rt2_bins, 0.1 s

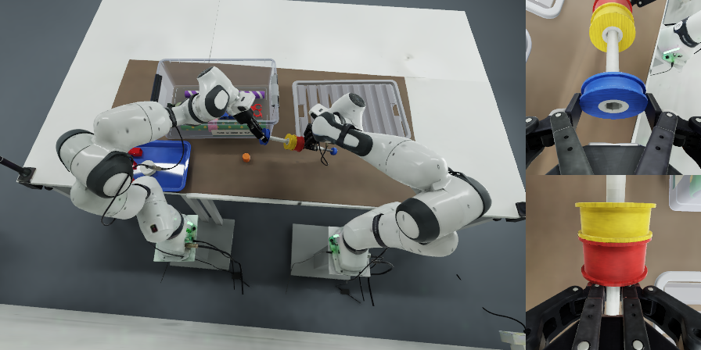R 363 -152 134, -4 39 -92, 99 12 1, 16. L 345 26 214, -22 -60 -77, -84 -29 46, 69. Camera -240 -4 1171, 39 2 -92, 7 -100 1

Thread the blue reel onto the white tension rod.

0 128 128 128 128 128 128 254 128 128 128 128 128 128 169
